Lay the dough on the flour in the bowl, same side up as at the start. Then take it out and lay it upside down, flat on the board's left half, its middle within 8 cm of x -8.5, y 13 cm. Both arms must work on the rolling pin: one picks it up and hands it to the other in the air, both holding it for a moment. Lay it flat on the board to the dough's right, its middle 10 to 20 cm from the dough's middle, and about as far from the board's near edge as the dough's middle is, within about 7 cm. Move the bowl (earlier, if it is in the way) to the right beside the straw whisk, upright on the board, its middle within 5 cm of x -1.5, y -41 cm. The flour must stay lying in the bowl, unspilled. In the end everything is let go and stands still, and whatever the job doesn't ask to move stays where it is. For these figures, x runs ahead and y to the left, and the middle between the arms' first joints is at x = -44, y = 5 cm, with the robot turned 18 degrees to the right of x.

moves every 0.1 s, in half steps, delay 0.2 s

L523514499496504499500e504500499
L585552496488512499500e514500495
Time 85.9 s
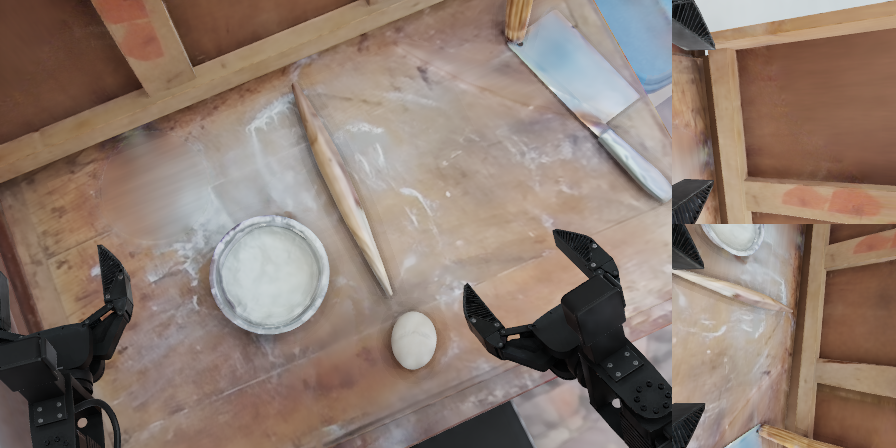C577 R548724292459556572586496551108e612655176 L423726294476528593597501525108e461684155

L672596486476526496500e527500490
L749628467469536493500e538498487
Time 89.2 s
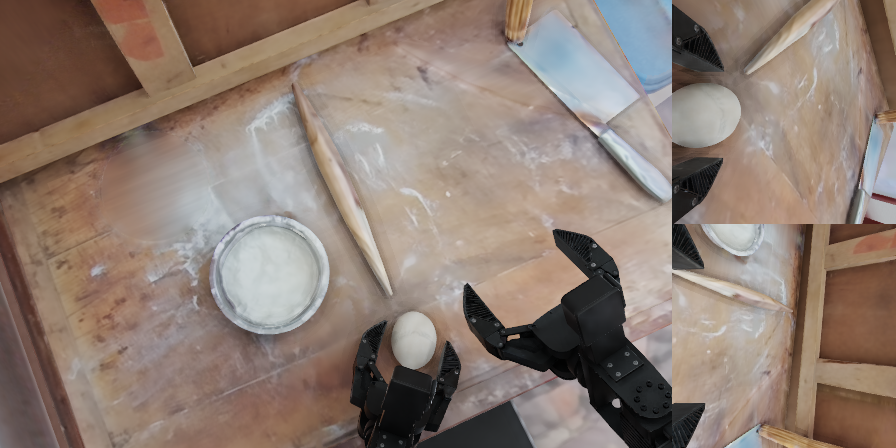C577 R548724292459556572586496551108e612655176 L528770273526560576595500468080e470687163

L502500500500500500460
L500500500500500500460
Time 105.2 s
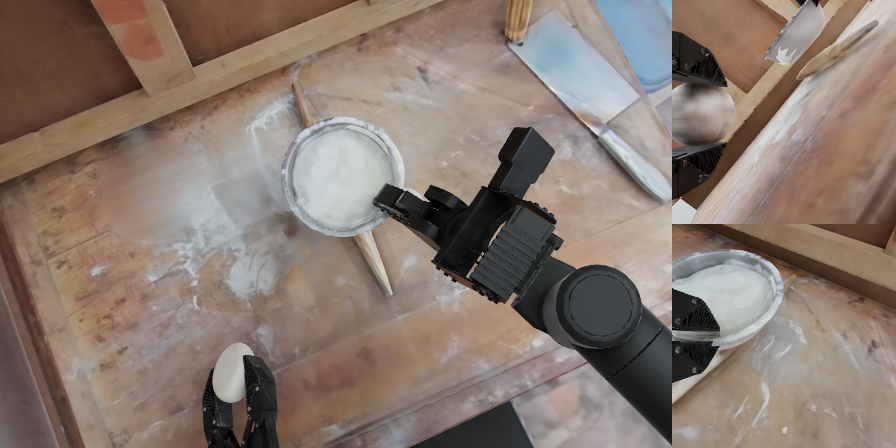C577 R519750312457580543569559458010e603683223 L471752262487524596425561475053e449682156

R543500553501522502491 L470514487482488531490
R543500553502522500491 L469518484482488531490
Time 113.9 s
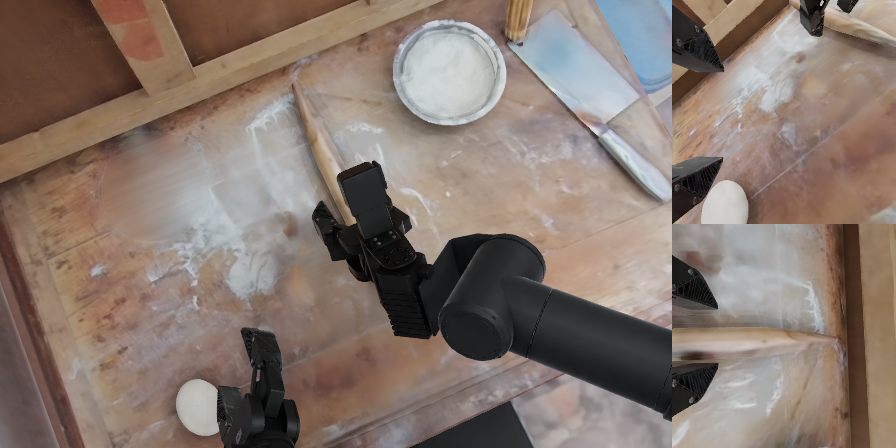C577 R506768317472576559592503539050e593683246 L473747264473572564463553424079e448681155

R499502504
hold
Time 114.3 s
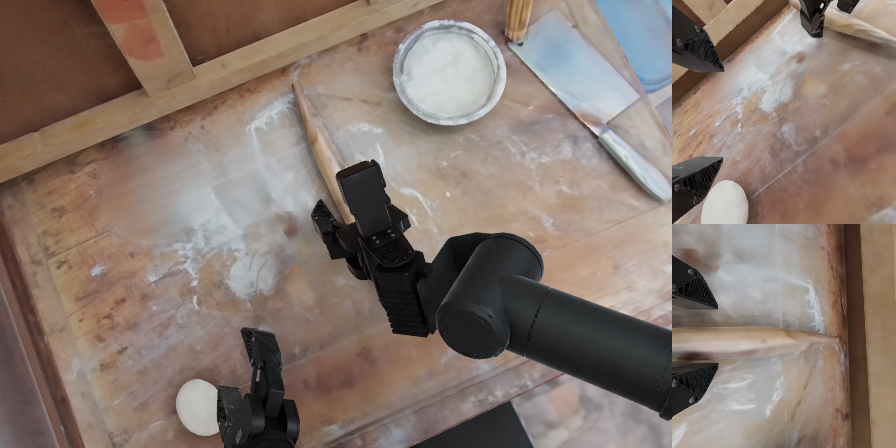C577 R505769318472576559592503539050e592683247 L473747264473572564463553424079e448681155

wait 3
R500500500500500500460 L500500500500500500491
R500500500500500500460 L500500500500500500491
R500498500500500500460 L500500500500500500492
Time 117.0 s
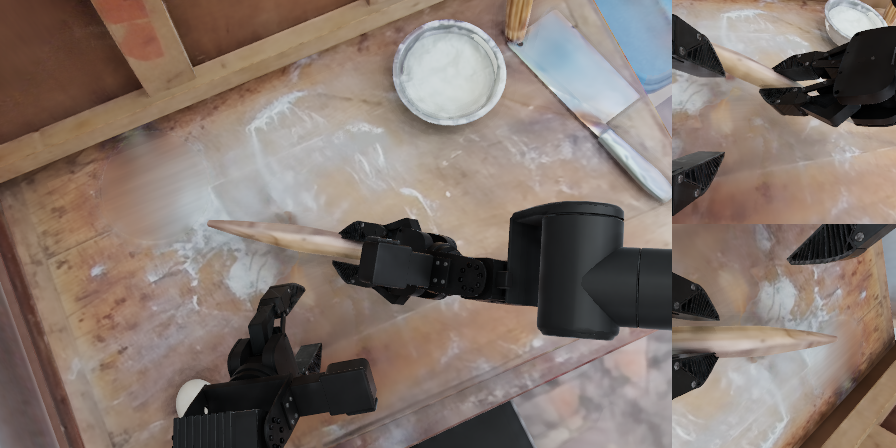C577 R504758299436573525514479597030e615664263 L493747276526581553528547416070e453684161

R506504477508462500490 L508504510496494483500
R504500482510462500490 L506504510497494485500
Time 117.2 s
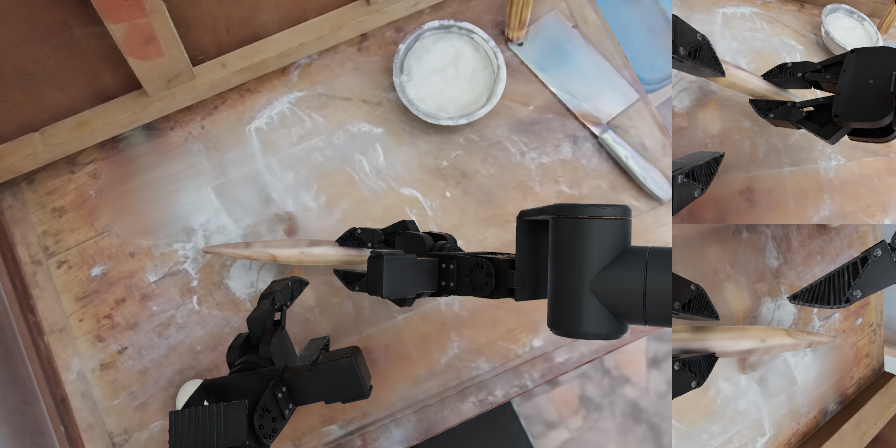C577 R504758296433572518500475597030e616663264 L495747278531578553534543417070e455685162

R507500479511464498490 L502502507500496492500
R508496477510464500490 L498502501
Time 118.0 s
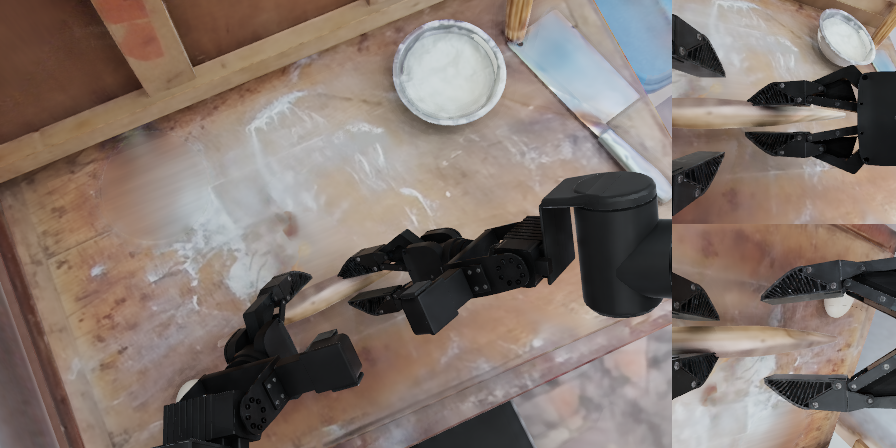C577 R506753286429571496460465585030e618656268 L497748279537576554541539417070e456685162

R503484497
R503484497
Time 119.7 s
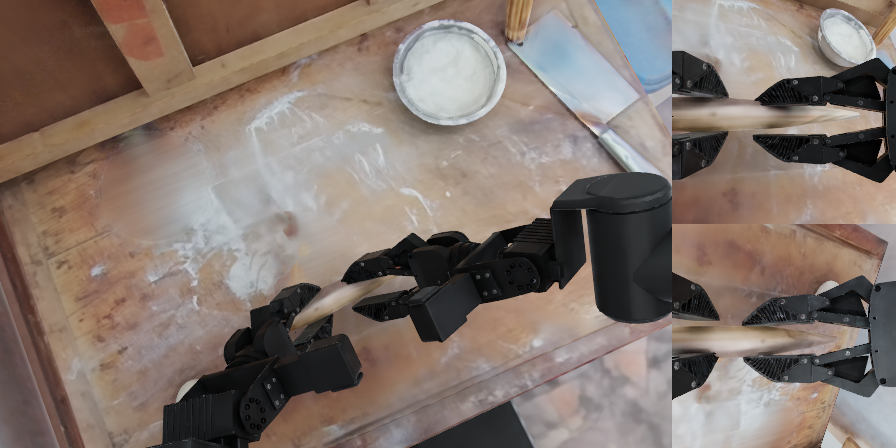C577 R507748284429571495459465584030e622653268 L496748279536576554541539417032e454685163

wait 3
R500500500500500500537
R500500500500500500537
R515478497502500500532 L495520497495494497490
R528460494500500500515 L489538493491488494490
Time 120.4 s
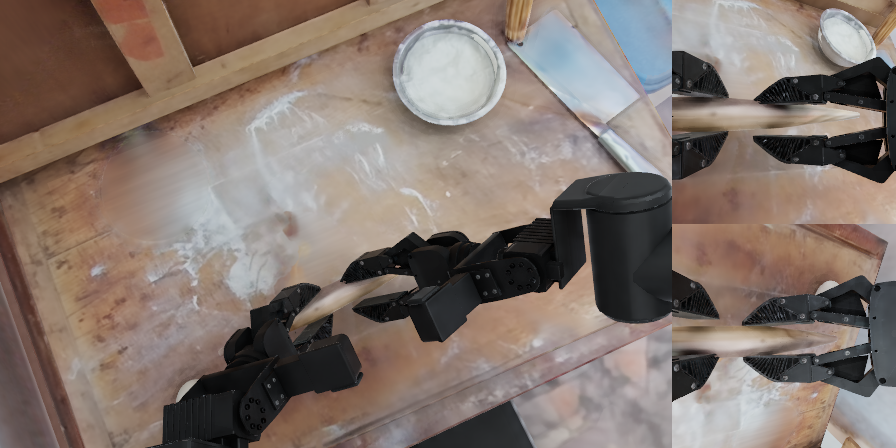C577 R507747284429571495460465584041e622653268 L496748279536576554541539417032e454685163

R538446497 L486538482488480491490
R540442495500502502500 L487528470484476488490
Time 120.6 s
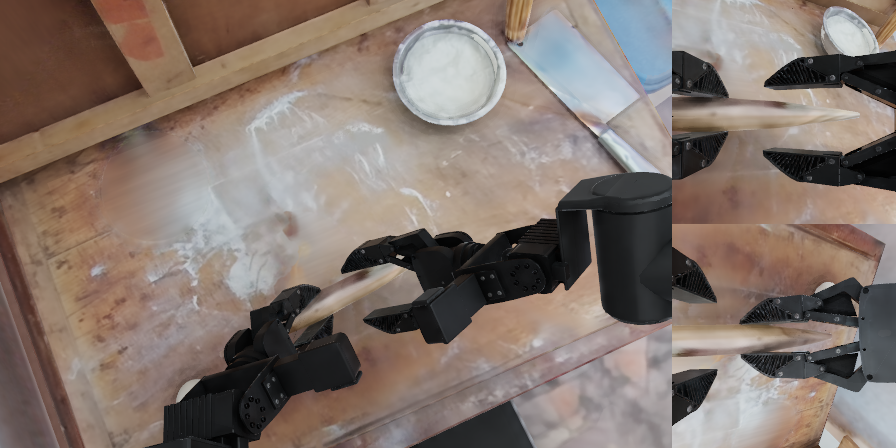C577 R508745284429570496460465584062e624650268 L496750279536577553543536417032e455685163

R534454496 L492518471488480489490
R537456501499508504500 L492514473488480489490
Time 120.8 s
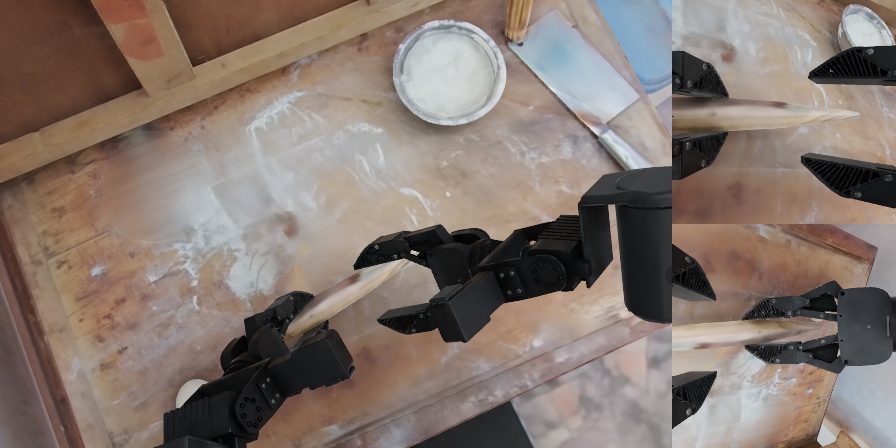C577 R512739283429570496460465585065e627645267 L495754276535578552550531419032e457686162

R540448504498514508500 L491518469486476488490e509496481
R538460503499510506500 L492516473488480489490e501496486
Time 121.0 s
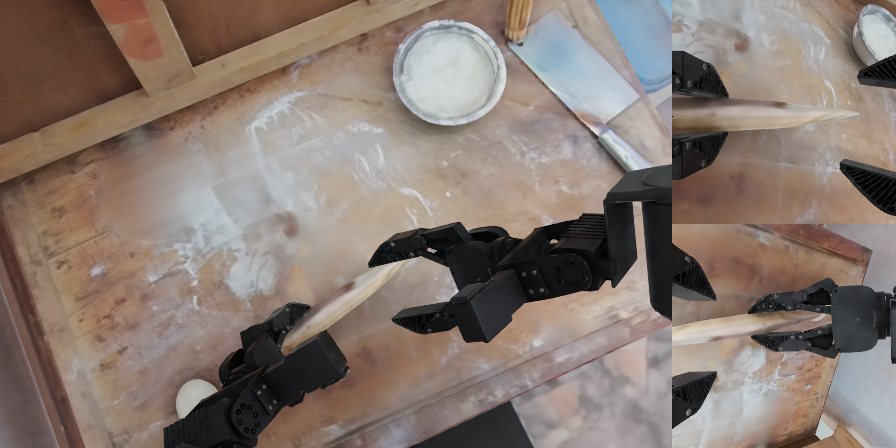C577 R515734283428569497462465585065e631640266 L494756273534579551557525422032e460685159

R536464503496510507500 L491518469488480489490
R535462506496512509500 L490520467484476488490
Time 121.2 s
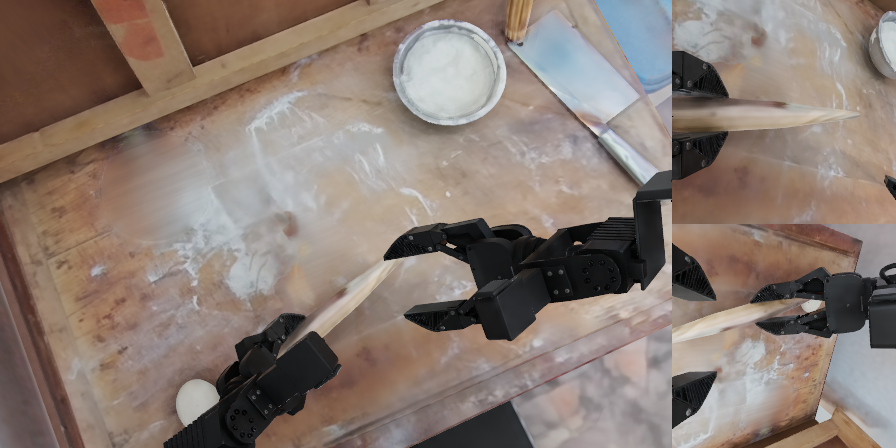C577 R519729284426567500467464587065e634634265 L493757271534580550565519426032e461685158

R528478505497508503500 L492514475488482491490
R510494500 L494514480492484492490
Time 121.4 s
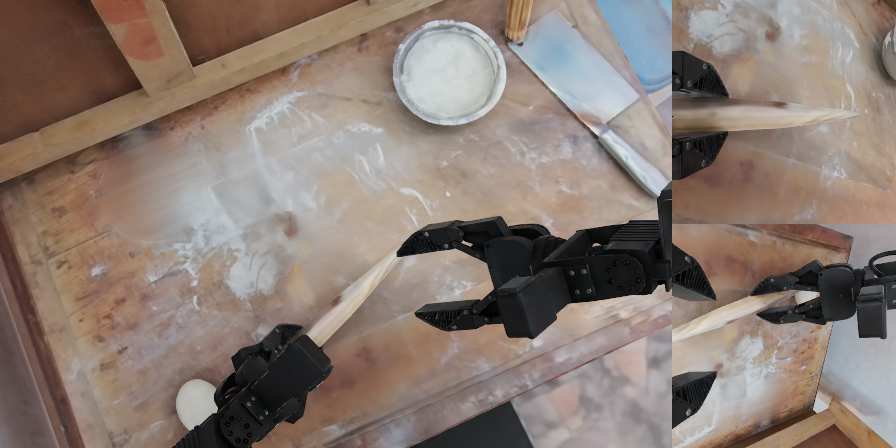C577 R522725284424565502472464589065e636630264 L492759267533581548570513430032e462685156

L491518477490482491490e500496492
L494516480491488494490e489498495
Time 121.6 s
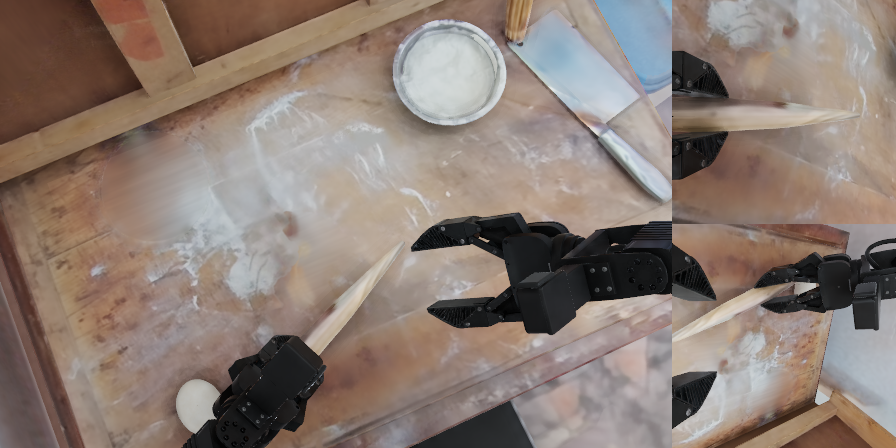C577 R525723284423564503474465590065e638626263 L491761265533582547575508434032e464684155

L494514490497494497490
L499514494497494495490
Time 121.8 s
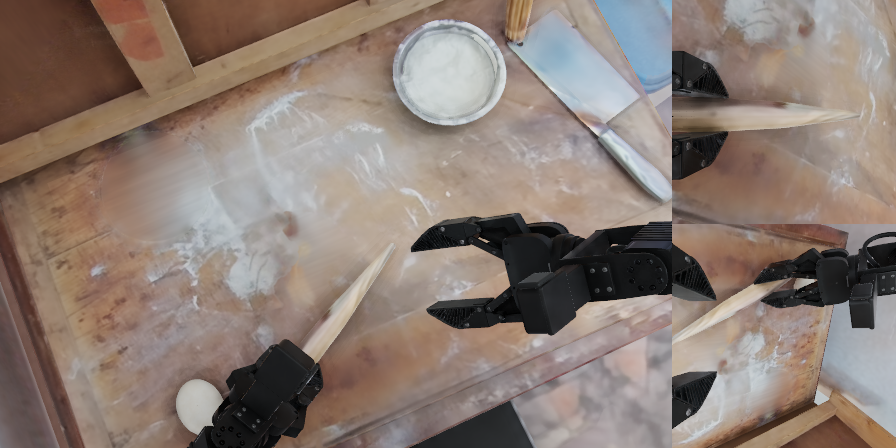C577 R525723284423564503474465590065e638626263 L491763262533583546579503439032e464684154

L498516491497494497490
L497514497
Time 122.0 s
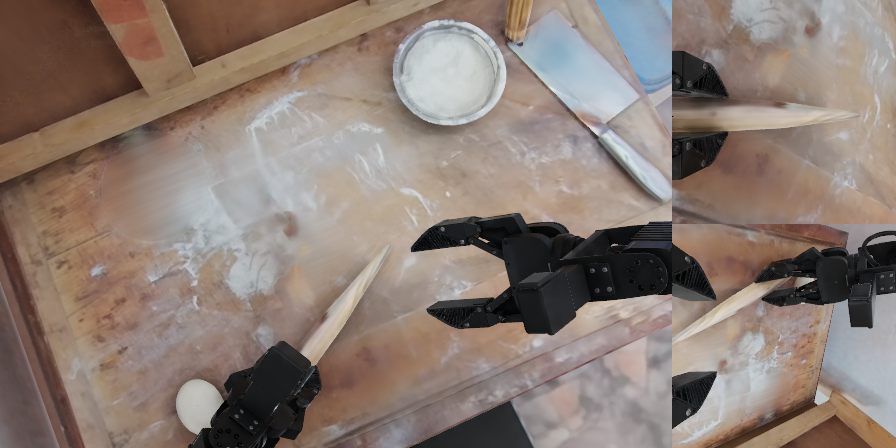C577 R525723284423564503474465590065e638626263 L491764262533583546580501440032e464684154

L500516500e482500506
L498514501e478500507
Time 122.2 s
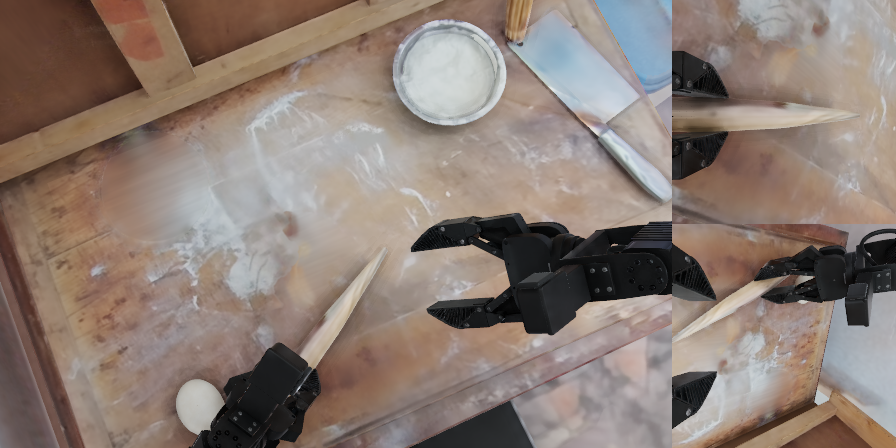C577 R525723284423564503474465590065e638626263 L490766261533583545581500441032e464684154

L496514499
L502514500
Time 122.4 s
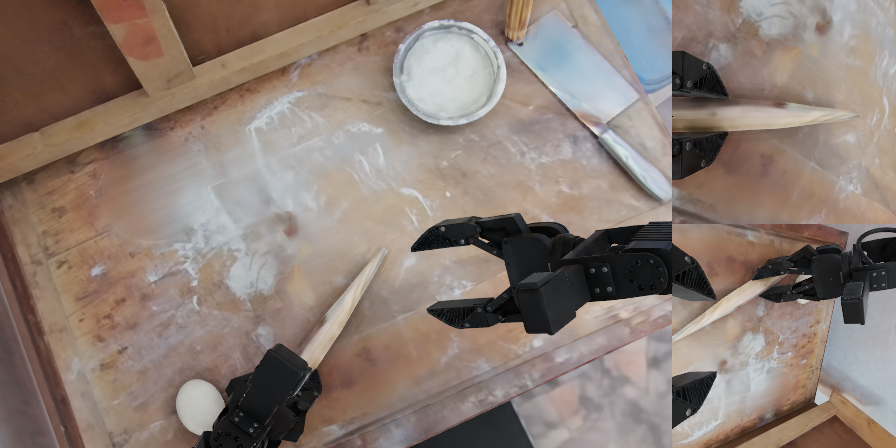C577 R525723284423564503474465590065e638626263 L490767261533583546581500442032e463684154

L502510500
hold
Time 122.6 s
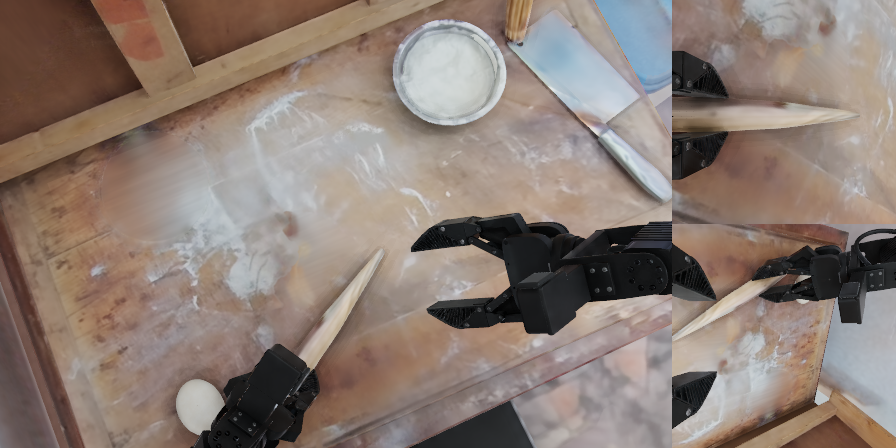C577 R525723284423564503474465590065e638626263 L490769261532583546581500442032e462684155

Le491500502
Le491500502
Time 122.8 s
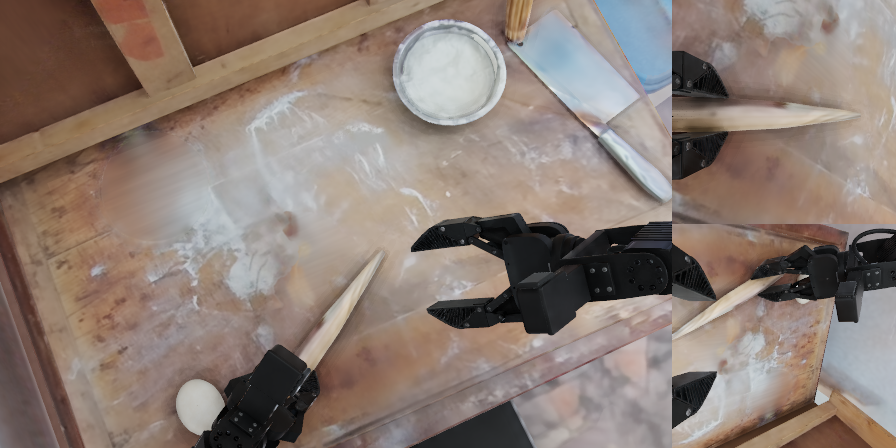C577 R525723284423564503474465590065e638626263 L490769261532583545581500442032e462684155

hold
hold
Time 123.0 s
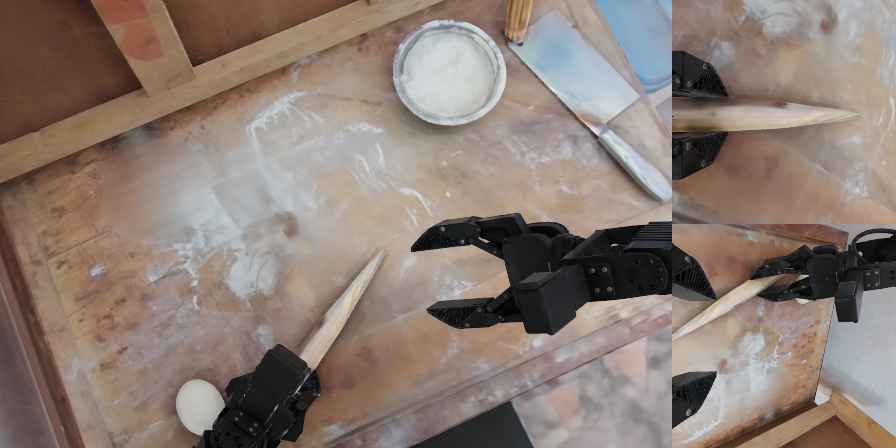C577 R525723284423564503474465590065e638626263 L490769261533583546581500442032e461684155

hold
L500500500500500500533
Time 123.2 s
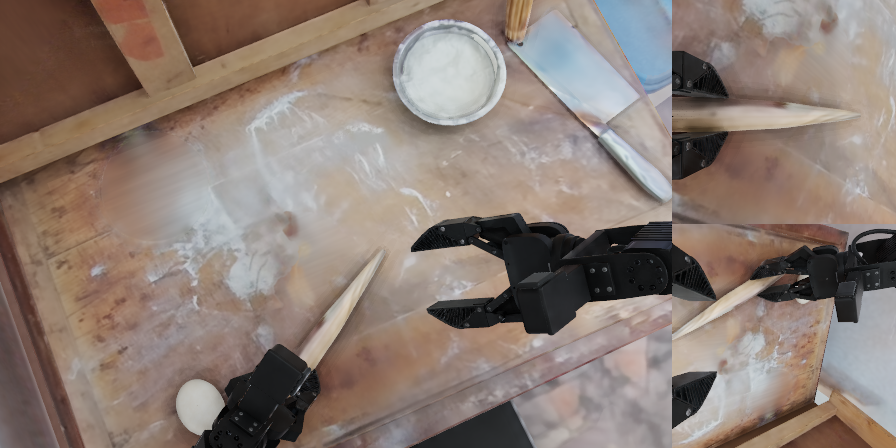C577 R525723284423564503474465590065e638626263 L490769261532583546581500442032e461684155

L502498500500500500533
L498474493500500500530
L491450487500500500514
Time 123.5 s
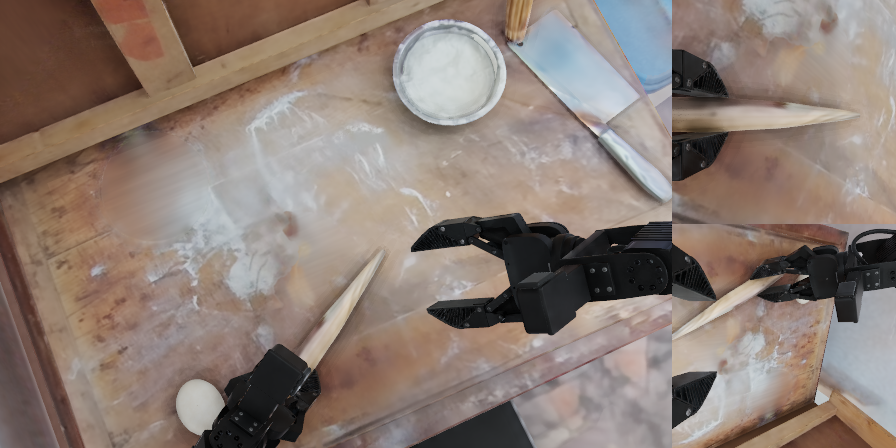C577 R525723284423564503474465590065e638626263 L490769261532583546581500442042e461684155

L488426483
L482414479
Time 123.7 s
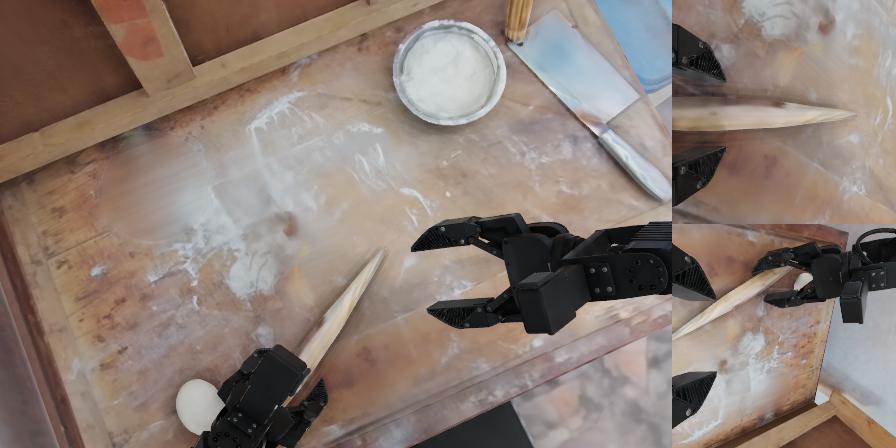C577 R525723284423564503474465590065e638626263 L490766260533583545581500442062e460683154

L485418484e468484478
L487432485e471486485
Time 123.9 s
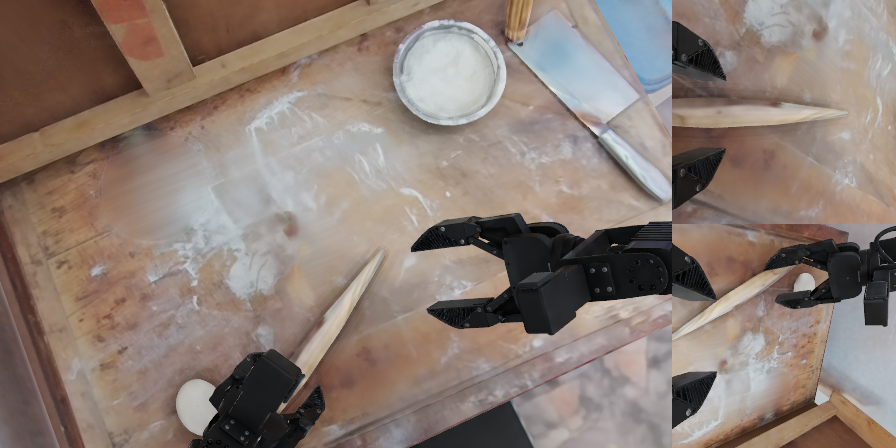C577 R525723284423564503474465590065e638626263 L489758258533583545581500442064e458682151

L494462492
L501488496
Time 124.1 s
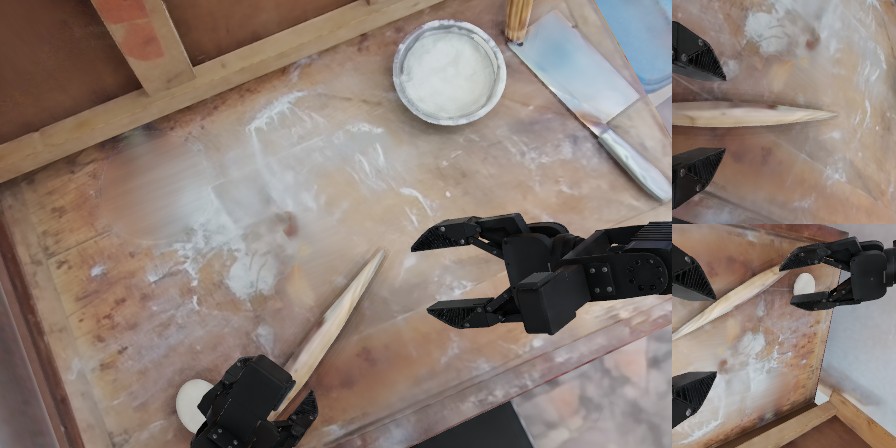C577 R525723284423564503474465590065e638626263 L487751257532583546581500442064e456681149

hold
hold
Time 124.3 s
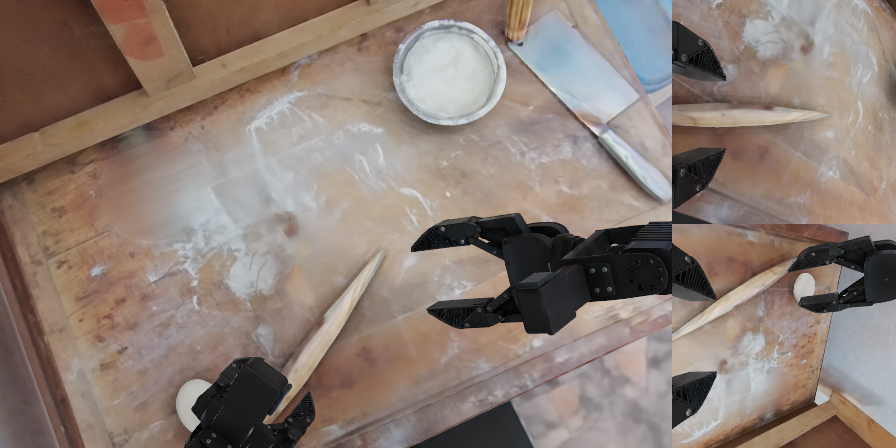C577 R525723284423564503474465590065e638626263 L487747256532583546581501442064e454680149

hold
hold
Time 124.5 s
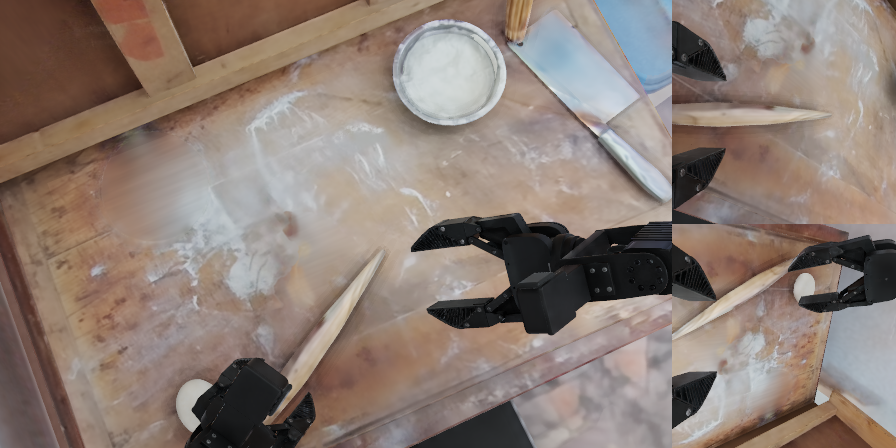C577 R525723284423564503474465590065e638626263 L487748256532583546581500442064e454680149

hold
hold
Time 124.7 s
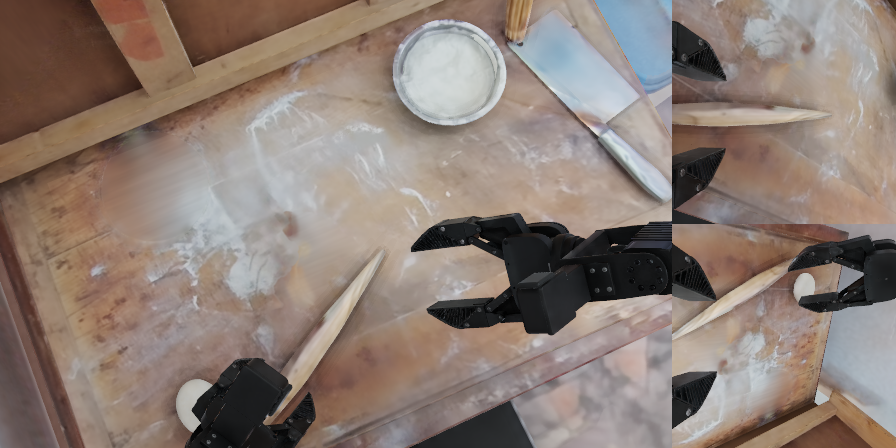C577 R525723284423564503474465590065e638626263 L487748256532583546581500442064e454680149

hold
hold
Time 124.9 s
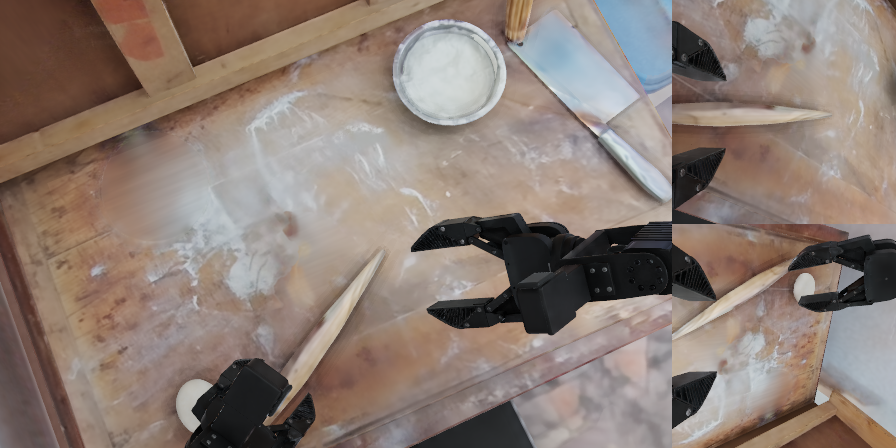C577 R525723284423564503474465590065e638626263 L487748256532583546581500442064e454680148

hold
hold
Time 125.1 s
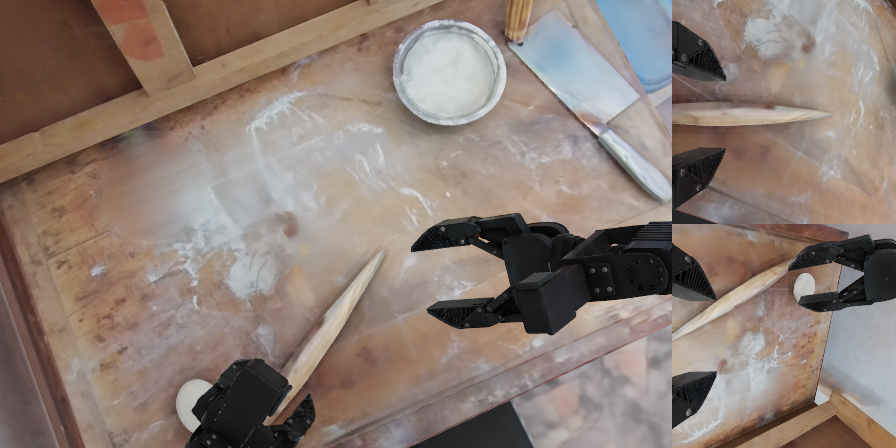C577 R525723284423564503474465590065e638626263 L487748256532583546581500442064e454680148

hold
hold
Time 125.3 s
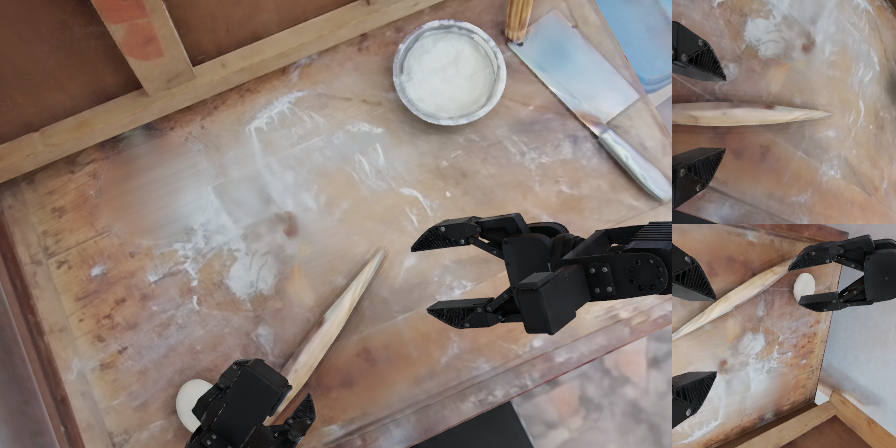C577 R525723284423564503474465590065e638626263 L487748256532583546581500442064e454680148

hold
hold
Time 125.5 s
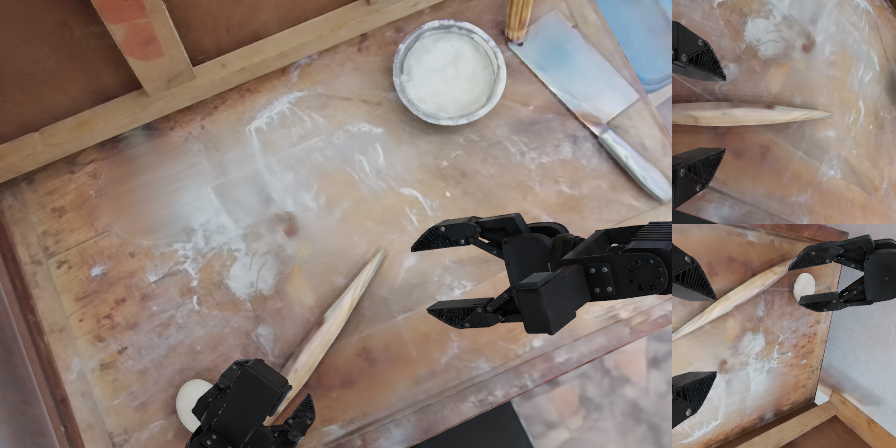C577 R525723284423564503474465590065e638626263 L487748256532583546581500442064e454680148

done
